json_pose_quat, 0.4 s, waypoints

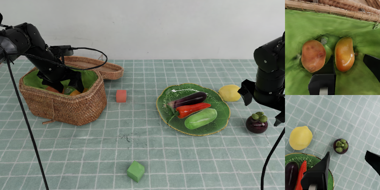R 399 -332 101, 12 -34 -93, -89 -46 5, 95. L 517 262 90, 24 -24 -94, -27 -95 17, 75. Camera 16 33 517, 74 -2 -68, -2 -100 1
{"right": {"position": [0.399, -0.332, 0.101], "rotation": [0.116, 0.842, -0.508, 0.139], "gripper": 0.095}, "left": {"position": [0.517, 0.262, 0.090], "rotation": [0.105, 0.977, -0.125, 0.136], "gripper": 0.075}}

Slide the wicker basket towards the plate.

{"left": {"position": [0.519, 0.275, 0.156], "rotation": [0.085, 0.971, -0.113, 0.191], "gripper": 0.076}}
